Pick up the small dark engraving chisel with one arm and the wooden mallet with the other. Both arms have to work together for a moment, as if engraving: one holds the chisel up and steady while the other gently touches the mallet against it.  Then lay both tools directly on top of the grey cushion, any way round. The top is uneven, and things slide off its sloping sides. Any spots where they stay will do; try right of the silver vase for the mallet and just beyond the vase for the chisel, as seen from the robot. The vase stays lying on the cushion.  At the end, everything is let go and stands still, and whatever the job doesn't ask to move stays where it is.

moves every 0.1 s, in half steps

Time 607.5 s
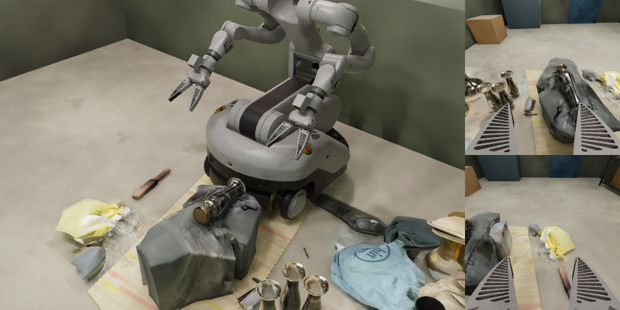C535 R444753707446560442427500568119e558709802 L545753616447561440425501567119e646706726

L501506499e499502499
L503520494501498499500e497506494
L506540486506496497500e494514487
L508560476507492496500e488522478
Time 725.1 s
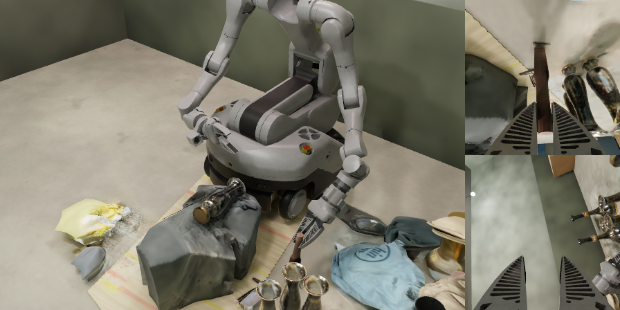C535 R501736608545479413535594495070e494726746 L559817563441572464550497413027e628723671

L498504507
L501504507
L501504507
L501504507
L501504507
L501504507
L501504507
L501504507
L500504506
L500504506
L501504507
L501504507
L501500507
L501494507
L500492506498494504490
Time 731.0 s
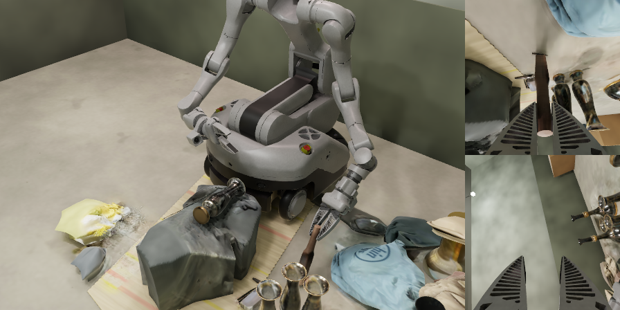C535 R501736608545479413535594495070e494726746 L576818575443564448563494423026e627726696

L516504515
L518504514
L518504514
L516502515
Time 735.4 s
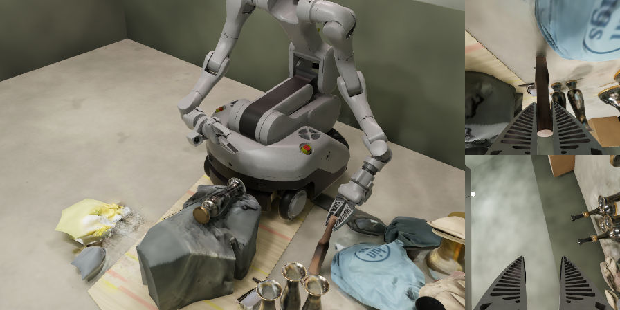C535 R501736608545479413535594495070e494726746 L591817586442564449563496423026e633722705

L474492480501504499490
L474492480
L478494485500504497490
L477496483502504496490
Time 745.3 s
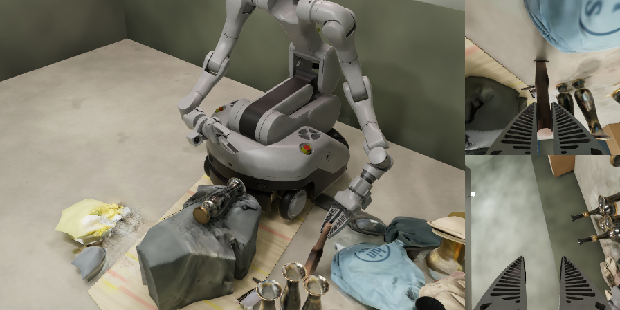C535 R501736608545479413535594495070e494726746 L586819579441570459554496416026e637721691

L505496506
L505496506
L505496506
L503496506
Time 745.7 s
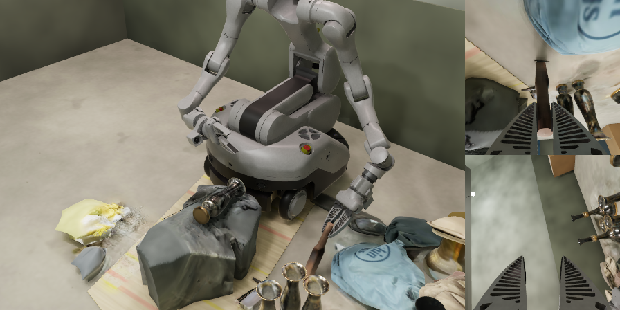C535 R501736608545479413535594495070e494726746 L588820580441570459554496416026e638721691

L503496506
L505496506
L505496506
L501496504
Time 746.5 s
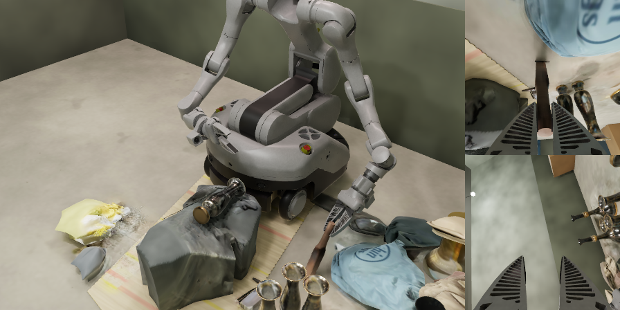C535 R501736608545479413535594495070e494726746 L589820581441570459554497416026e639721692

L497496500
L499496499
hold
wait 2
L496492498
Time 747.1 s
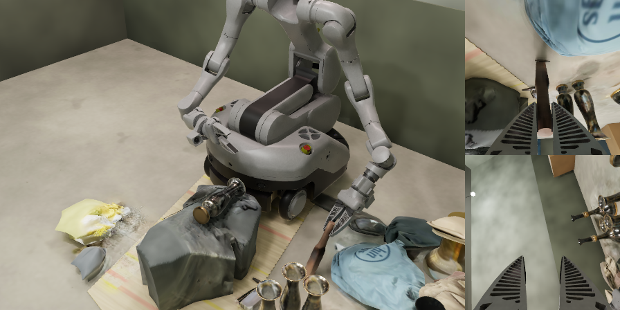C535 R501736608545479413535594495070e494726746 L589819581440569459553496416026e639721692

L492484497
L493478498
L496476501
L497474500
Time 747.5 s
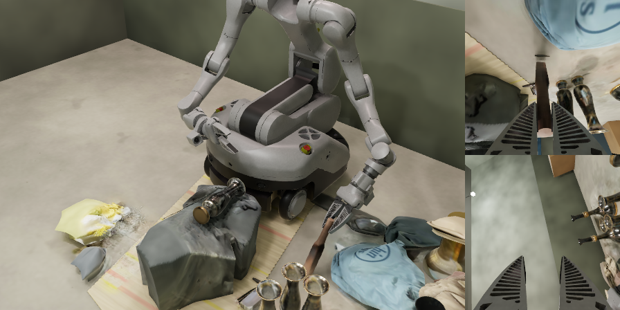C535 R501736608545479413535594495070e494726746 L587814580440569459553496415026e639720694

L497474500
L497474500
L499474501
L499480501
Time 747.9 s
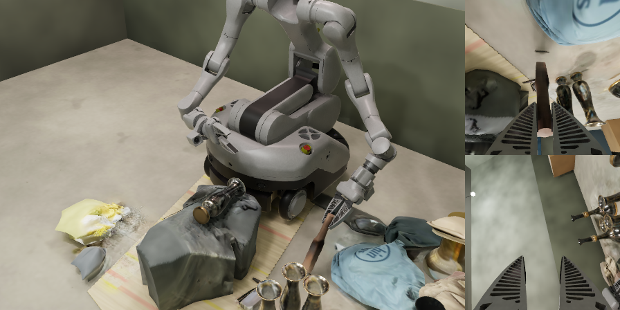C535 R501736608545479413535594495070e494726746 L587808580440569459553496415026e640720695

L501492501e510492499
Le510494496
L506504500
L503504500
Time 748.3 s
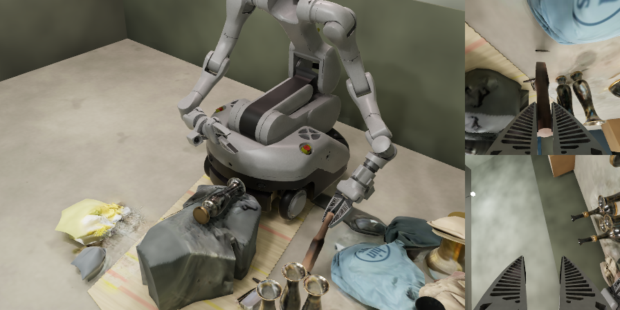C535 R501736608545479413535594495070e494726746 L587807580440569459553496415026e641719695

hold
L496496498497502497490e501500501
L485480498483512491490e502498514
L469456501467524481490e503496533
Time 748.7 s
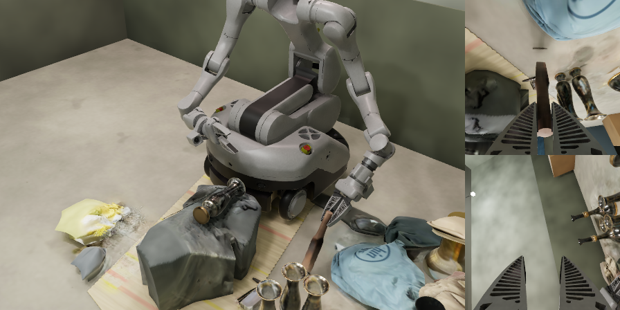C535 R501736608545479413535594495070e494726746 L584804579441568457548487413026e641719697

L446430512456536478490e503492548
L422406525446544479490e506490557
L406390539441546480490e505486563
L398386555443546482490e504484564
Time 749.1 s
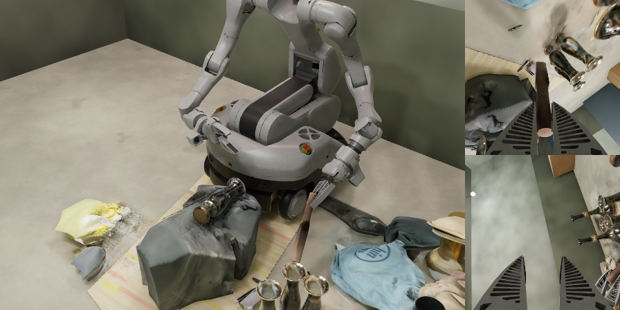C535 R501736608545479413535594495070e494726746 L568785584436560451517449416026e642717707

L405392562450542486490e503484557
L424412559462532491490e502484544
L454448542478520493490e501490528
L482480519490508495490e501494513
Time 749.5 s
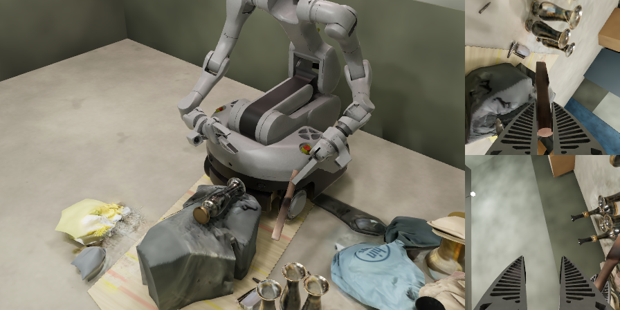C535 R501736608545479413535594495070e494726746 L554770594430552451499431428026e642715715

L497498506
hold
hold
hold
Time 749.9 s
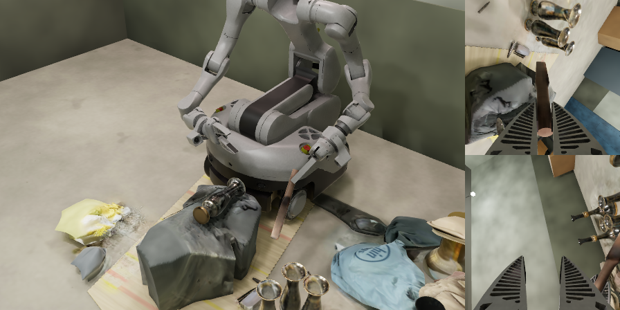C535 R501736608545479413535594495070e494726746 L554769594430552451498430428026e642714715

L492488497493504498490e500500497
L462452491475514496490e499504490
L423406492452528492490e498508483
L386368506435540488490e496512474
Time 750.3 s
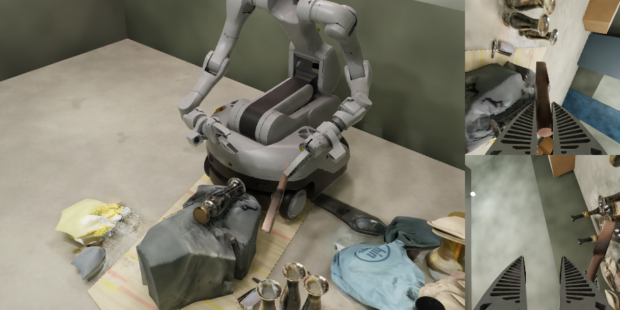C535 R501736608545479413535594495070e494726746 L544758593426545449486416447026e642715714

L368356533430548488490e493514471
L368364560430550488490e493514471
L385390575437546490490e493510474
L411420575452538492490e495508477
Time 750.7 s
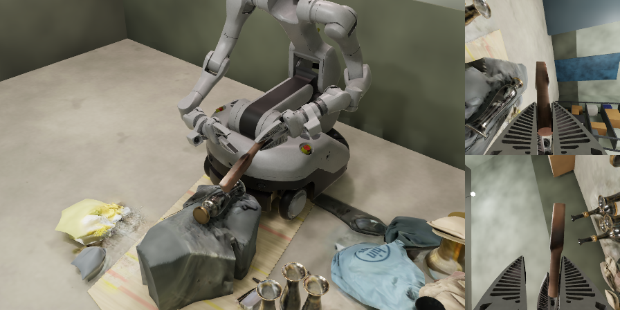C535 R501736608545479413535594495070e494726746 L521734605414530458469405496026e641717709

L448454553471526494490e497506484
L479480522487512498490e498504491
L494494503
hold
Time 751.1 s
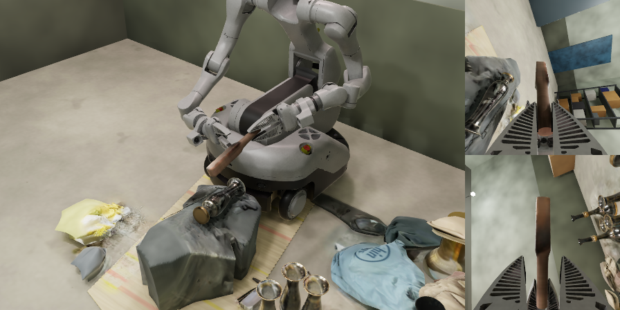C535 R501736608545479413535594495070e494726746 L516730610411528463467406507026e640718707

hold
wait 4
R506498495500500500493
R510496488500500500493
R512492484500500500486
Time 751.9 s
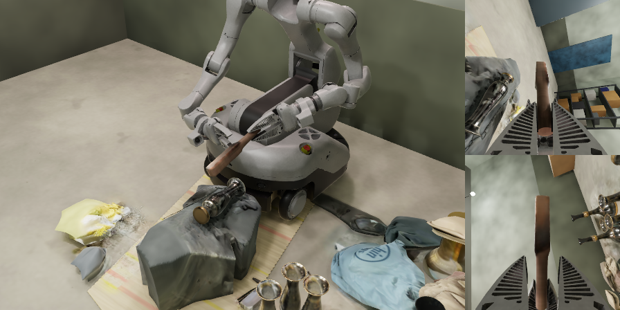C535 R502736606545479413535594496060e494726745 L516730610411528463467406508026e640718707

R513492485500500500486
R512490486500500500490
R512494486
R510496488
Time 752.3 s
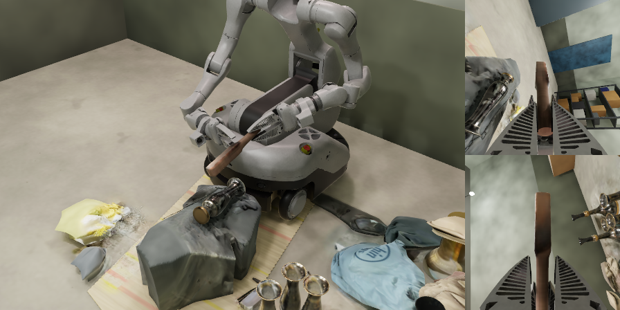C535 R504734604545479413535594496047e496726744 L516730610411528463467406508026e640718707

R509496489
R506496489
R508496490
R508494490
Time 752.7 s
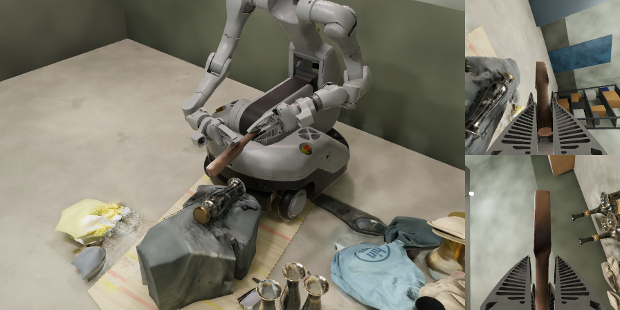C535 R505734603545479413535594496047e496726743 L516730610411528463467406508026e640718707

R508496490
R508494490
R506494489
R506496489
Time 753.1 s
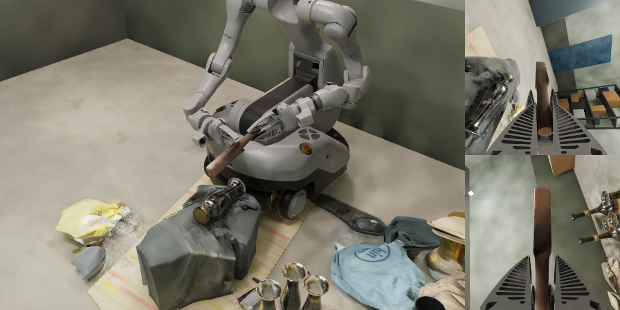C535 R507733601545479413535594496047e497726742 L516730610411528463467406508026e640718707

R508496490
R506496492
R508496490
R506496492
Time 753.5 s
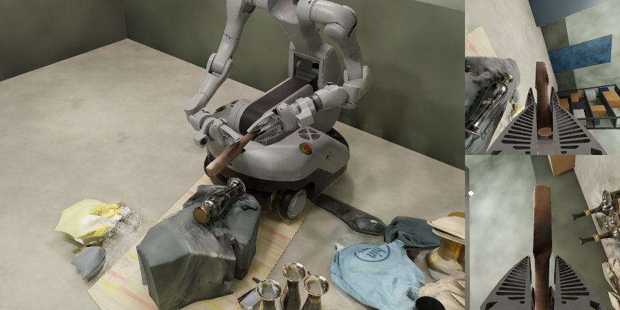C535 R508733600545479413535593496047e498726741 L516730610411528463467406508026e640718707

R505496493499500501493
R502498496499500501493
R500500497500500500486
R501502499501500501486
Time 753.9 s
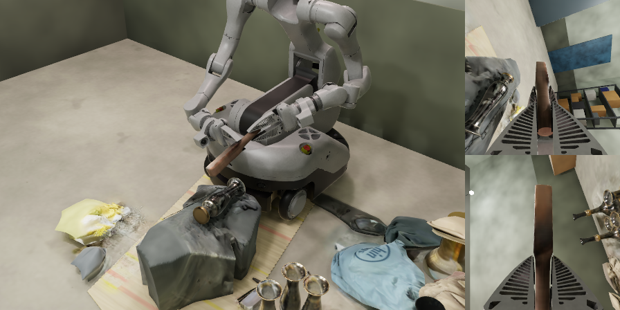C535 R508732599545479413535594495030e498726741 L516730610411528463467406508026e640718707

R501500499501500501486
R500498500500500500486
R500500500499500499493
R500500500500500500493
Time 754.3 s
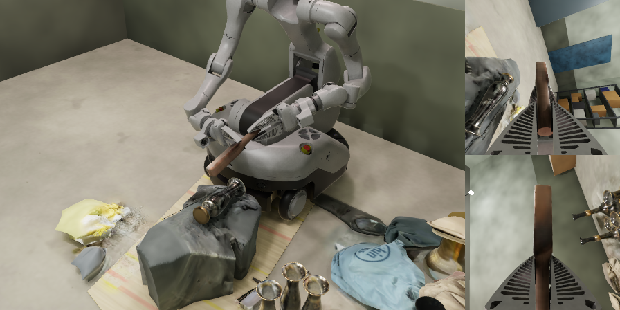C535 R508733599545479413535594495027e498726741 L516730609411528463467406508026e640718707

R500500500500500500493
hold
hold
hold
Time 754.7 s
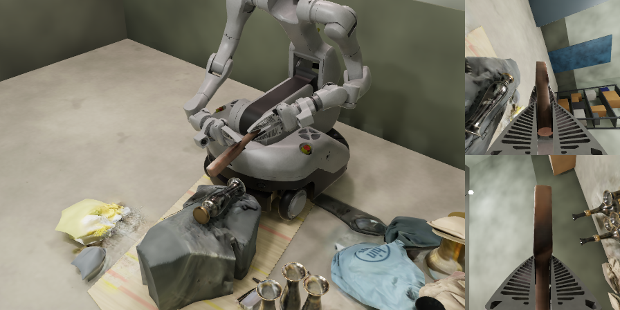C535 R508733599545479413535594495027e498726741 L516730609411528463467406508026e640718707

hold
R500500500500500500473 L500500500500500500535
L500500500500500500535
L500500500500500500523
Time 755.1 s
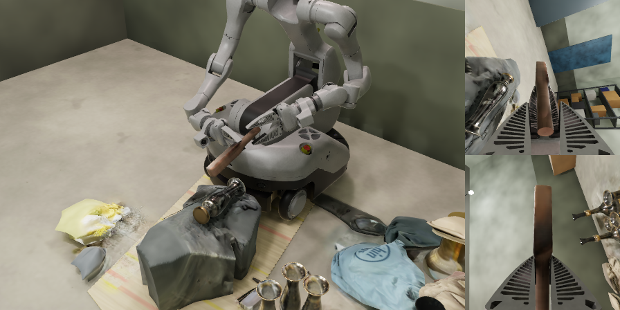C535 R508733599545479413535594495027e498726741 L516730610411528463467406508057e640718707

L500500500500500500505
hold
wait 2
R493502504
R485506508
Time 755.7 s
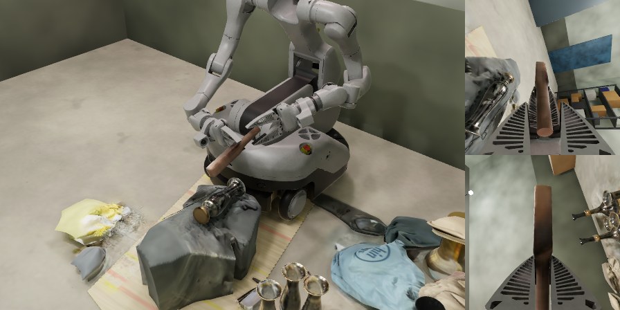C535 R507733600545479413535594496027e497726741 L516730610411528463467406508059e640718707

R481506509
R481504506
R484502506
R484502506
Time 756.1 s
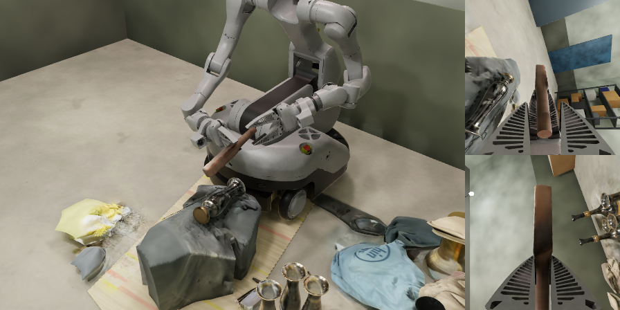C535 R504734601545479413535594496027e495725741 L516730610411528463467406508059e640718707

R486502505
R486502505
R488502505
R491502505
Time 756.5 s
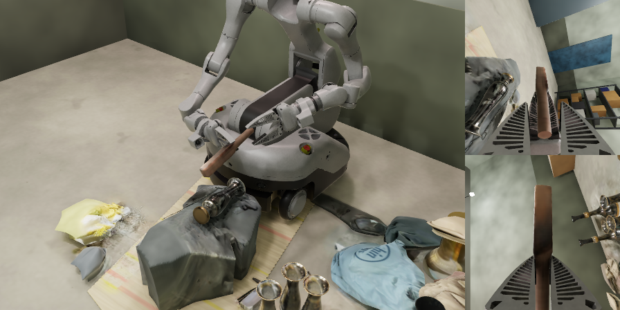C535 R502735602545479413535594495027e494725741 L516730610411528463467406508059e640718707

R493500504
R493500504
R490500504
R490502504
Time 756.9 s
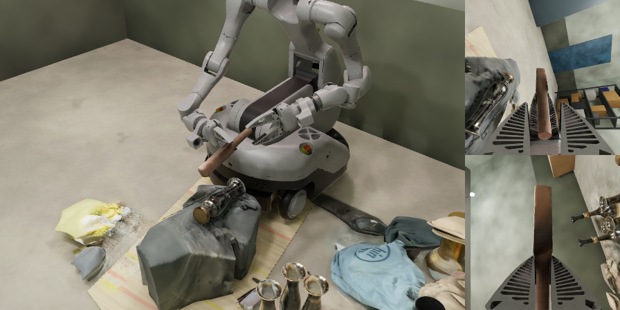C535 R500736603545479413535594495027e493725741 L516730610411528463467406508059e640718707

R493502504
R494502503
R496502504
R496502504e487500509
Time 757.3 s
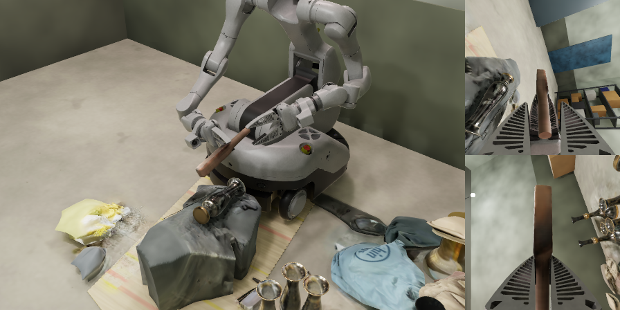C535 R500736604545479413535594495027e492724741 L516730610411528463467406508059e640718707

R496502504e487500509
R484500501
R489498499
R496498498
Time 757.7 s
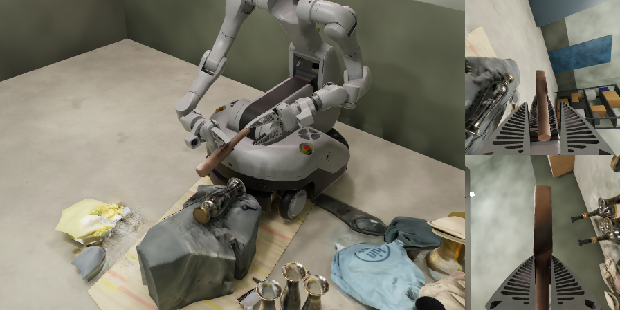C535 R498737604546479413535594496027e490724742 L516730610411528463467406508059e640718707

R497498497
R499498499
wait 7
L502508496501498499500e499502501
L508528479500496494500e494504497
L518562454502490490500e489508488
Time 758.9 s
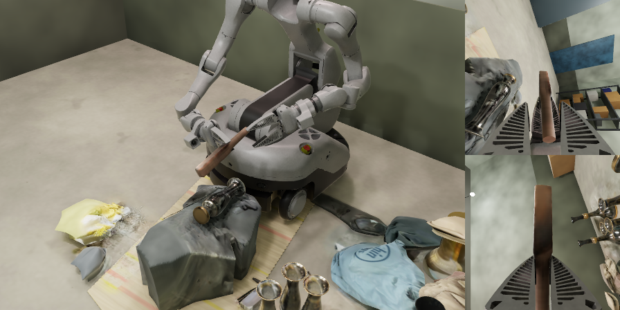C535 R498737604545479413535594495027e490724742 L517734607413530462465407507059e639719706

L526592430502486485500e484514479
L532616417504484480500e479518471
L543636407505482476500e475520463
L551654405506482473500e472520458
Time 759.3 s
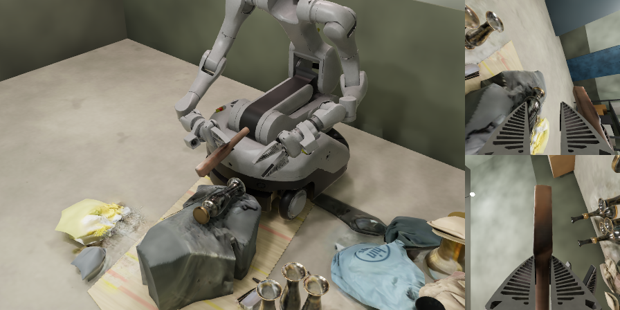C535 R498737604545479413535594495027e490724742 L524760591423545454450413499059e635722701

L558668407507482469500e468520453
L564678412507482466500e464520449
L572682421506486462500e460520447
L577682436508488461500e459518443
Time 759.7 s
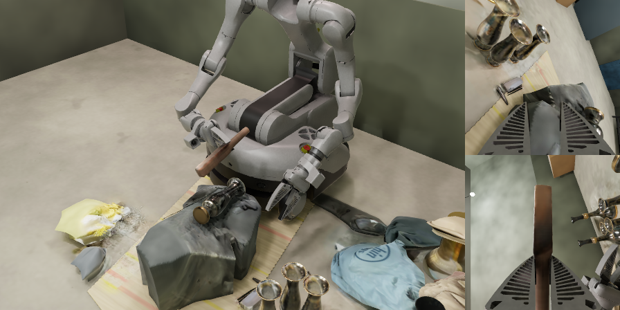C535 R498736604545479413535594495027e490724742 L539798576443565450430430489059e628726691

L576676450509492459500e456514440
L578668461508496458500e456510440
L575652472506500459500e456508440
L574638484506502459500e458504441
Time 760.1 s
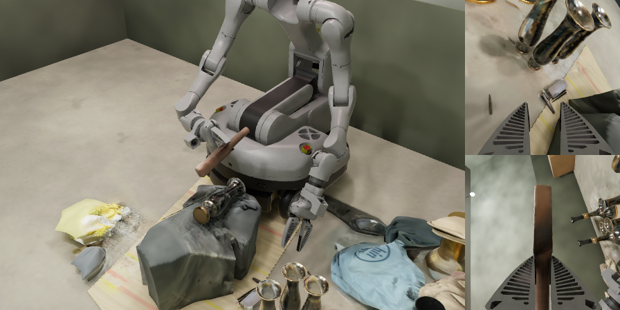C535 R498736604545479413535594495027e490724742 L556832571467582453412455484059e620728680

L573620494508506461500e459500443
L567602499507508464500e460498444
L559584503506510465500e461496449
L554568505506512468500e465494453
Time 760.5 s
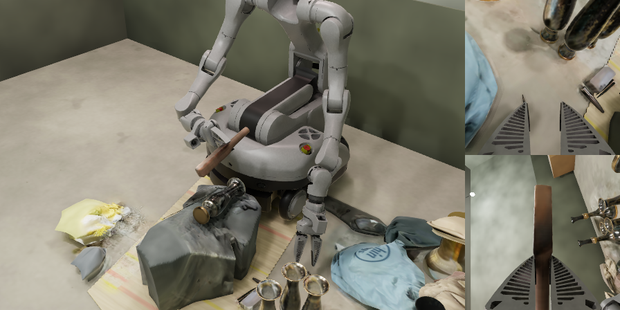C535 R498736604545479413535594495027e490724742 L571853573488591460402482488059e612727670

L545554505506514473500e469492457
L537540505505512476500e475492463
L528528504504510480500e479492471
L524518500501508486500e485494481
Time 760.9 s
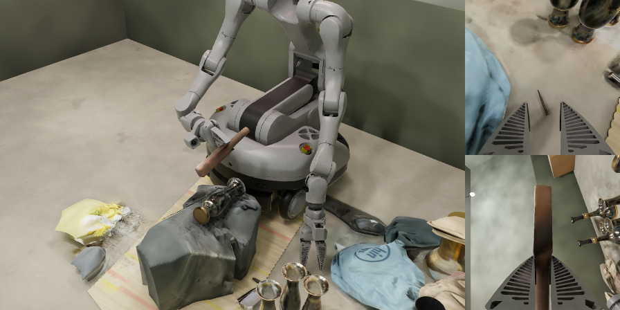C535 R498736604545479413535594495027e490724742 L578862575499593464400498496059e608726663

L516510497500504492500e492496488
L504502496e496498493
L502498493
L503498494
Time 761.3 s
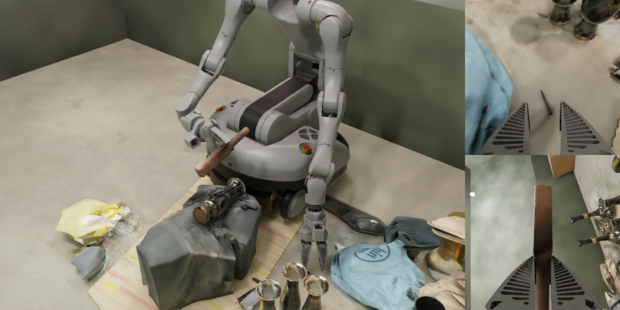C535 R498736604545479413535594495027e490724742 L579863575501593464400500498059e607726662

L502498496
L502498496
hold
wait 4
L497504500500504500464
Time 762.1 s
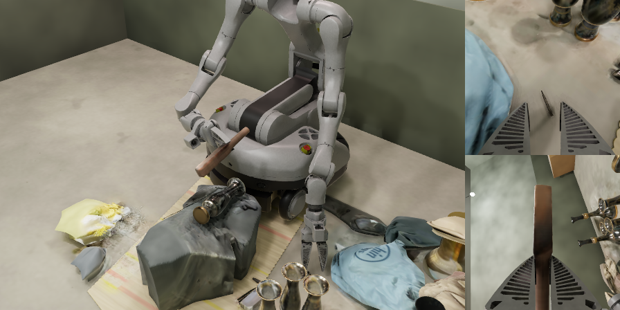C535 R498736604545479413535594495027e490724742 L579862574501593464400500498051e607726661

L496506498500506500464
L497508500500506500482
L499508499
L499508499500506500500
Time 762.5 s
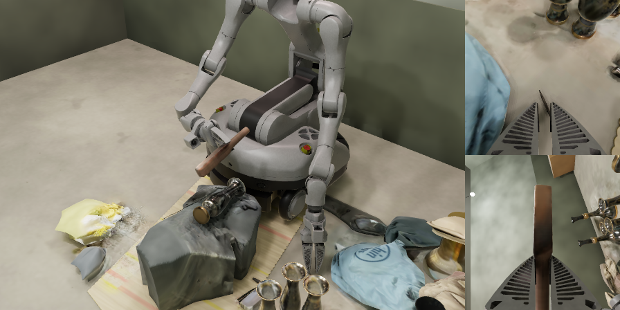C535 R498736604545479413535594495027e490724742 L578864574500593464400500501022e606725659

L496506498500506500500
L497506497500506500500
L496508498500506500500
L500508497500506500500
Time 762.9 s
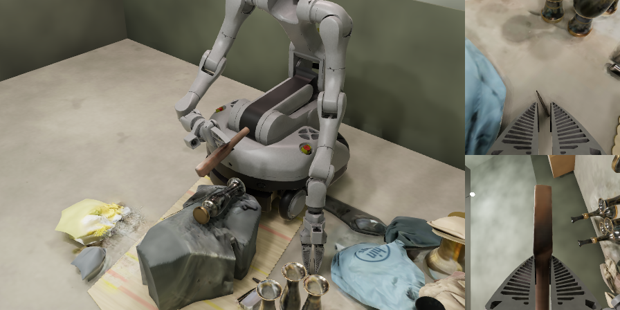C535 R498736604545479413535594495027e490724742 L577865574498593464400499504022e606724657

L499508499499506499500
L497506497499506499500
L496506498
L499504499
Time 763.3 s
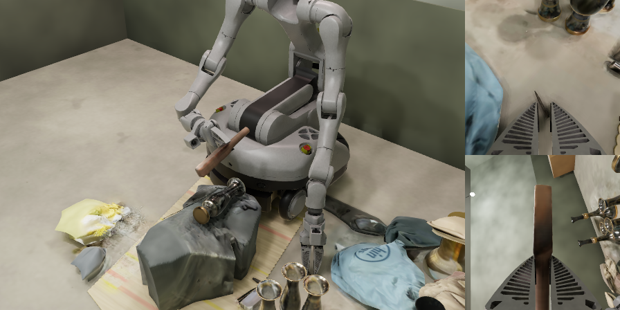C535 R498736604545479413535594495027e490724742 L576867574497593464400500507022e605723655

hold
hold
hold
hold
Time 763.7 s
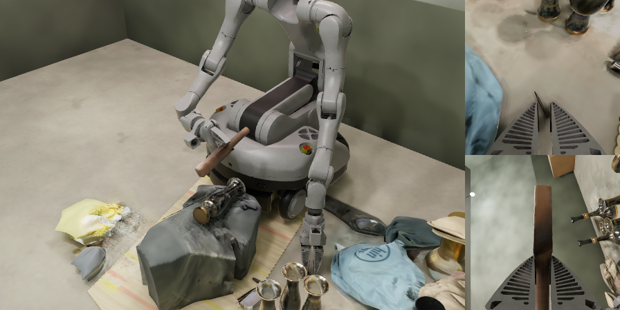C535 R498736604545479413535594495027e490724742 L576867574497593464400500507022e605723655

L500502500
L500504500
hold
hold
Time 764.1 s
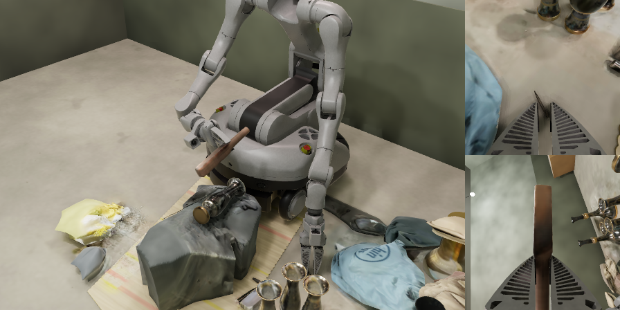C535 R498736604545479413535594495027e490724742 L576867574497593464400500507022e604723654

L500502500
L500504500
hold
L501502499
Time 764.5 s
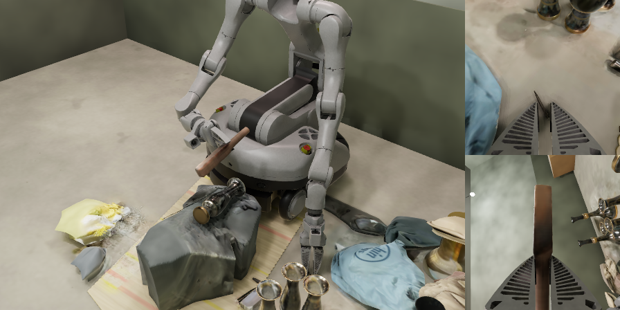C535 R498736604545479413535594495027e490724742 L576868574497593464400500508022e604722654

L500502500
L500504500
hold
hold
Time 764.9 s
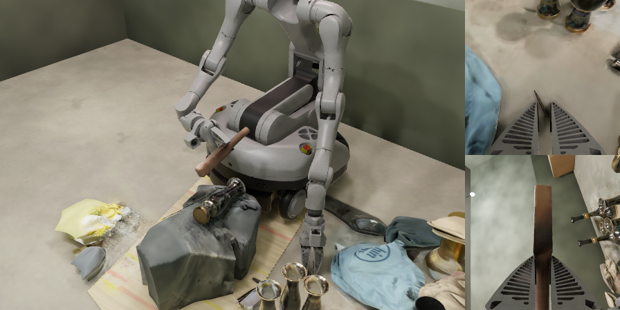C535 R498736604545479413535594495027e490724742 L576868574497593464400500508022e603722653

hold
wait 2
L504500502
L507500502
L510502508
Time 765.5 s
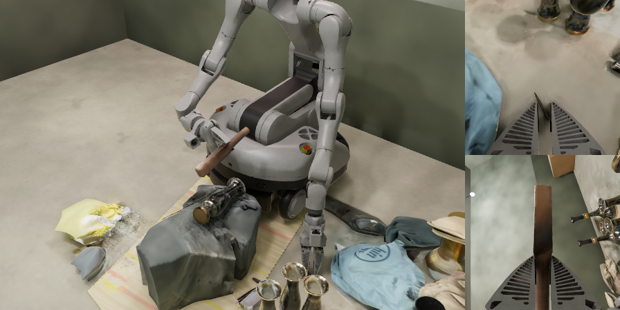C535 R498736604545479413535594495027e490724742 L577868573497593463400500508022e604722653

L509504510
L509504510
L509504510
L511504512
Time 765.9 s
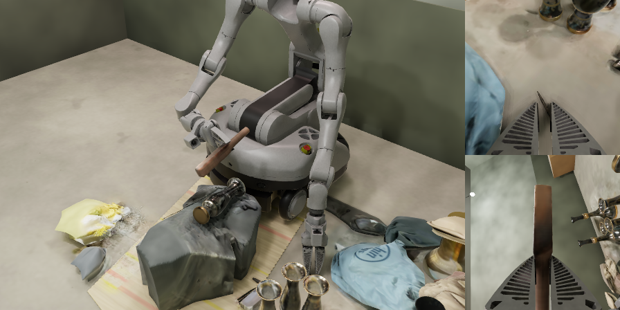C535 R498736604545479413535594495027e490724742 L578868574497593463400500508022e605722654

L511504512
L509504510
L509504510
L511504512
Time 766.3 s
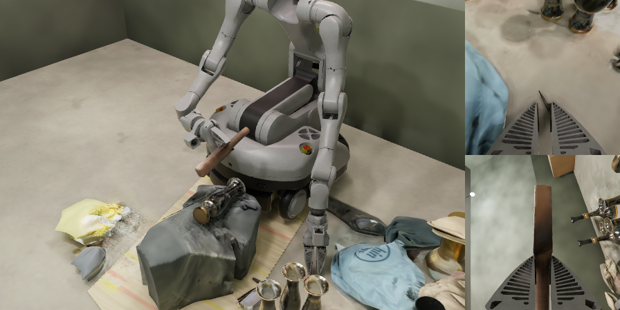C535 R498736604545479413535594495027e490724742 L580868574497593463400500508022e606723655

L512506510
L512506510
L514506512
L514506512
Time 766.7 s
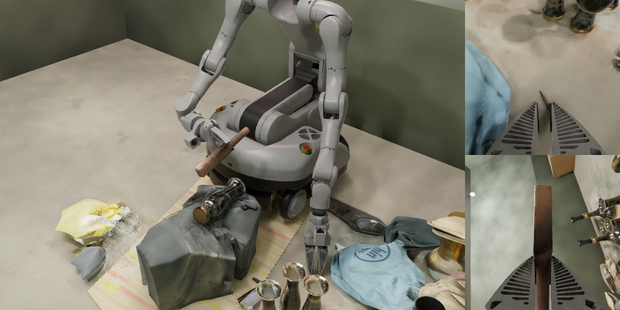C535 R498736604545479413535594495027e490724742 L581868574497593463400500508023e607723656

L515506513
L516506512
L516506512
L515506511
